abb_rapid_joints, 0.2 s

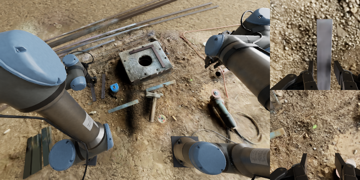R joints -92 -93 -111 -65 90 -2, 473 -452 231, 0 0 -100, -2 -100 0, 49. L joints -66 -112 -132 -28 90 4, 438 347 10, -3 -2 -100, 32 -95 1, 37. Camera 77 -7 820, 37 1 -93, 2 -100 -1
T_ROB_R: MoveAbsJ [-92.5,-93.4,-111.3,-65.3,90.3,-1.9], vmax, fine, tool0;
T_ROB_R: g_MoveTo 48.5;
T_ROB_L: MoveAbsJ [-66.2,-111.6,-132.2,-28.0,89.9,4.3], vmax, fine, tool0;
T_ROB_L: g_MoveTo 37.5;

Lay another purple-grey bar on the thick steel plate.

T_ROB_R: g_MoveTo 48.6;
T_ROB_L: g_MoveTo 0.0;
